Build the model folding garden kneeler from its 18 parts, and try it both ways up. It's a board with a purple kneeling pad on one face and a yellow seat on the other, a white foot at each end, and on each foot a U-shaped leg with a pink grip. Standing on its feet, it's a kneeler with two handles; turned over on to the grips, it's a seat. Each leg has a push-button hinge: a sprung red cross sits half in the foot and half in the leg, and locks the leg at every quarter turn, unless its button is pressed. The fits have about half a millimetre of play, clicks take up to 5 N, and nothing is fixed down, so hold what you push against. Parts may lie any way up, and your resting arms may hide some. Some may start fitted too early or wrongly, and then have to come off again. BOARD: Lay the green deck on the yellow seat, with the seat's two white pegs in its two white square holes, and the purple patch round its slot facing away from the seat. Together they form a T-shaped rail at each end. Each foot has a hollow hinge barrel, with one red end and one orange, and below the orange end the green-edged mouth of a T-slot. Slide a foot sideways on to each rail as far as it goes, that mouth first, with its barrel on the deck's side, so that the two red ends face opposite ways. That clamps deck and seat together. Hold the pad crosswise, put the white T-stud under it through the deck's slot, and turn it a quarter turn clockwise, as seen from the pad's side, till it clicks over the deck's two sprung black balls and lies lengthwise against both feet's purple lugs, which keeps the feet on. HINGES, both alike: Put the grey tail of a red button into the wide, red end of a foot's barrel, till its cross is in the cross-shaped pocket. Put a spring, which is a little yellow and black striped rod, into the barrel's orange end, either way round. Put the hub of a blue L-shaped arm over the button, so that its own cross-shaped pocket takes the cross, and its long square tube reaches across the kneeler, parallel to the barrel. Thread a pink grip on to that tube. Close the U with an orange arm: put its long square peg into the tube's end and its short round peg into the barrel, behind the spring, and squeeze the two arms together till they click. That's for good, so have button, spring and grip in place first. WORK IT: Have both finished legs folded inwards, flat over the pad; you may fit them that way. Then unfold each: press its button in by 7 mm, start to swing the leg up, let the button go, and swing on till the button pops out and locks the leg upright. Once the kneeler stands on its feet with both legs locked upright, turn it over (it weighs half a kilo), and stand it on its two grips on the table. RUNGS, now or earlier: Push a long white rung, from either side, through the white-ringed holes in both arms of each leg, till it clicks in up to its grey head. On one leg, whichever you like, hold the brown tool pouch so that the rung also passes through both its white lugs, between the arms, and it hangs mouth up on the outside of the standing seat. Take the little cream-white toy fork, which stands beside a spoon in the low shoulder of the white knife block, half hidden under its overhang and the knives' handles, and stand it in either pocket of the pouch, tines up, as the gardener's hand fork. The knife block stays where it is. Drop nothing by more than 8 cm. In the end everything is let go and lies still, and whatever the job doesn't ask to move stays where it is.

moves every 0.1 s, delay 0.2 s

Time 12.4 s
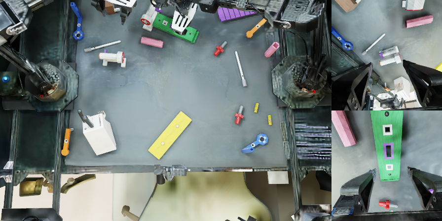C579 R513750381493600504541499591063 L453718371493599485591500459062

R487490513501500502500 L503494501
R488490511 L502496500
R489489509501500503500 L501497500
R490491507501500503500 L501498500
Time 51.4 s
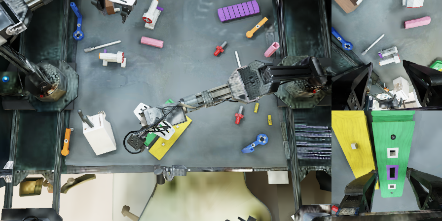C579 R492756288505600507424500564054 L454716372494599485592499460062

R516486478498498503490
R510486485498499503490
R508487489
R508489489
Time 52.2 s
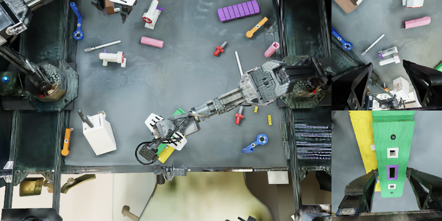C579 R502757280505600506423500563054 L454716372494599485592499460062

R503489493
R502489494
R501491494
R500491496
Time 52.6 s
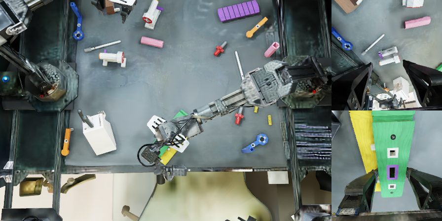C579 R503757278505600506422500563054 L454716372494599485592499460062

R499492496
R499493497
R499492497
R499493497
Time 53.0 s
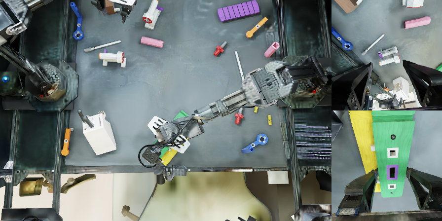C579 R504757278504600506422499563054 L454716372494599485592499460062

R499492497
R499491497
R499491497
R499491498
R499492498
R499494498
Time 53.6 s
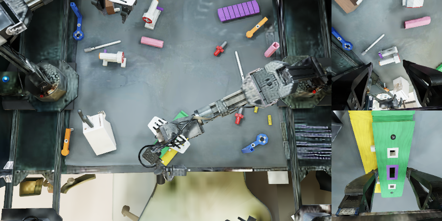C579 R504758277504600506422499563054 L454716372494599485592499460062

R499497499
hold
hold
hold
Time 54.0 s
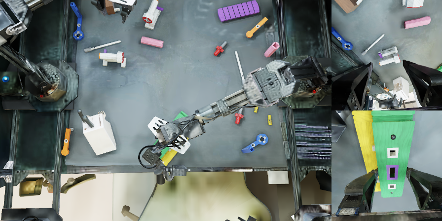C579 R503756277503600505422499563054 L454716372494599485592499460062

hold
R499500501
R499501501
R499502500
R498502500
R498502501
R499502502
R499503503
R500503503
R501503502
R502502501
R502502500
R501502499
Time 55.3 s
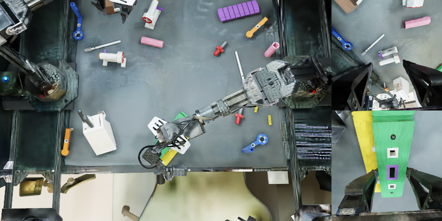C579 R503756277502600505422499563054 L454716372494599485592499460062

R500502499
R499502500
R498502500
R499503500
R498503501
R499504501
R500505501
R500507500
R500509501
R502510501
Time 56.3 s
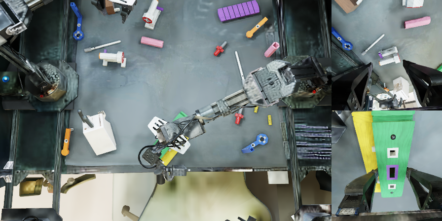C579 R503756276502600505422499563054 L454716372494599485592499460062

R502511502
R502512502
R502512502
R502511502
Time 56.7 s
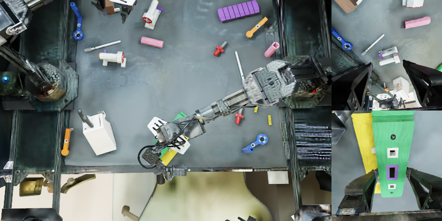C579 R503757276501600504422498563054 L454716372494599485592499460062

R503511502
R503511502
R503511502
R502510503
R502509502
R501507502
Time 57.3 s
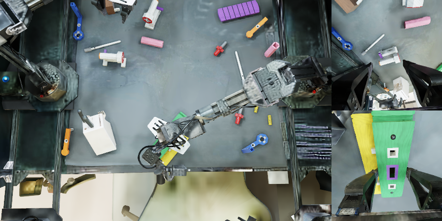C579 R503757276501600504422498563054 L454716372494599485592499460062

R501505501
R501505501
R501502501
R501499502
R501493501
R500486501
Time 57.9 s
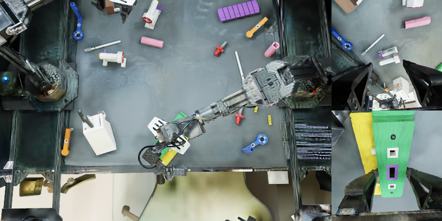C579 R503758276502600505422498563054 L454716372494599485592499460062

R500484499
R500481496499500503490
R502482493499500503490
R504483490499499503490
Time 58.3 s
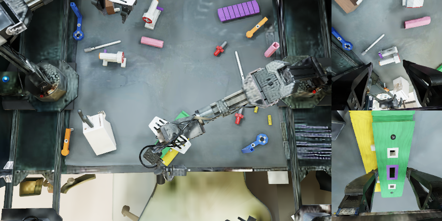C579 R505757277505600506422500563054 L454716372494599485592499460062

R504485490499499503490
R504487490499499503490
R504489491
R503489492
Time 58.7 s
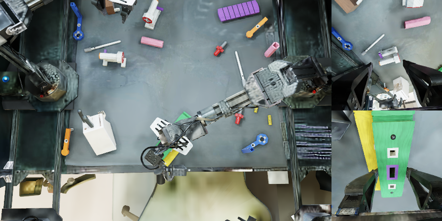C579 R506756276504600506422499563054 L454716372494599485592499460062

R503491492
R502493492
R502493492
R502494492
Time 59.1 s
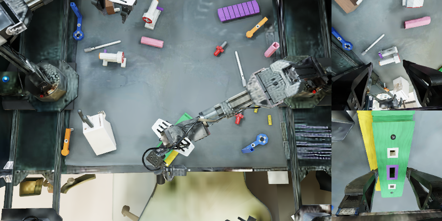C579 R507756275503600506422499563054 L454716372494599485592499460062

R503495492
R503494492
R502494492
R503495492
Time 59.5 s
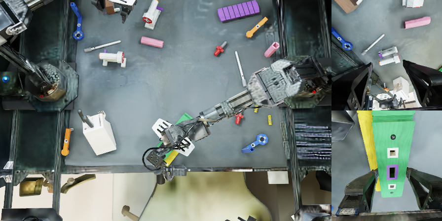C579 R507756275503600506423498563054 L454716372494599485592499460062

R502495492
R502494491
R502495493
R501495496
R499494501
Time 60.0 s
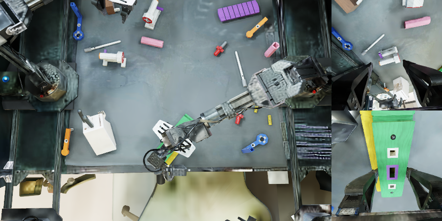C579 R508756274502600506422498562054 L454716372494599485592499460062

R497495503
R498497503
R497498504
R498499502
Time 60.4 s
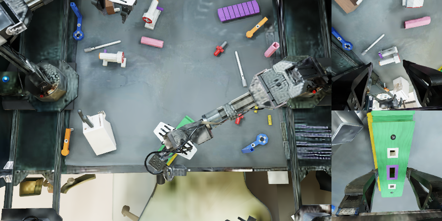C579 R508755272502600505421498562054 L454716372494599485592499460062

R499500502
R499500502
hold
hold
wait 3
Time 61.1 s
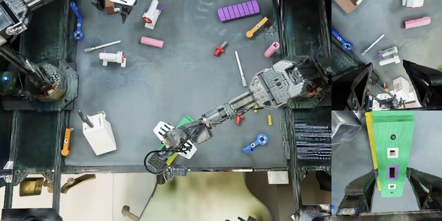C579 R508755273502600505422498562054 L454716372494599485592499460062

hold
R501500499
R503500497
R505500496
R505500496
R505499496500499499490
R506501494
R506501494
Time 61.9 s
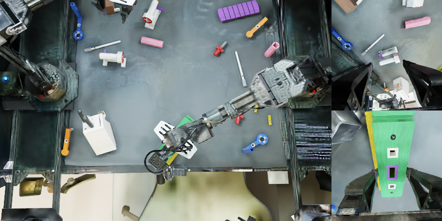C579 R508755273502600505422498563054 L454716372494599485592499460062

R505501494
R505502494
R505503495
R504503494
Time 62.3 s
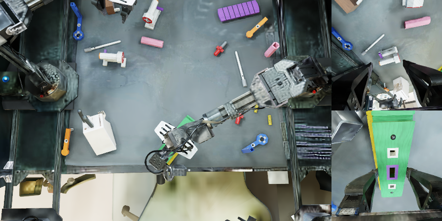C579 R509755273502600505422498563054 L454716372494599485592499460062

R504503494
R504503494
R504503495
R504502495
R504502495
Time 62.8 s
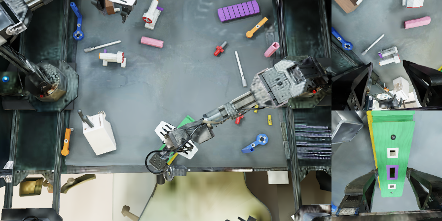C579 R509755273502600505422498563054 L454716372494599485592499460062

R504502495
R503502496
R502501497
hold
hold
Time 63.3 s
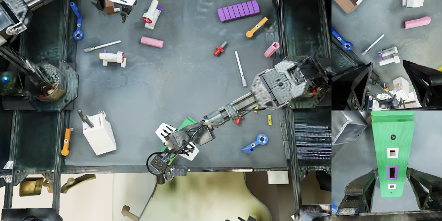C579 R510756271502600505422499562054 L454716372494599485592499460062

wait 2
R500501501
R500502501
R500502501
R500504501
R500504501
R500504501
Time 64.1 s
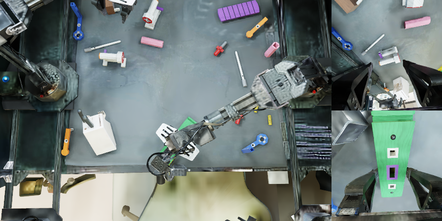C579 R510756271502600505422499562054 L454716372494599485592499460062

R500505501
R500506501
R500508501
R500509501
